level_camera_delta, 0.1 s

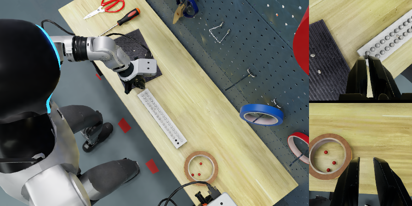R 171 770 -47, 55 71 43, 61 1 -79, 17. L -37 821 294, 43 89 -16, -1 -18 -98, 5. Camera 873, 0 96 28, 100 0 0

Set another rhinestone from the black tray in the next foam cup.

R500500500500500500499 L537498439498528481496
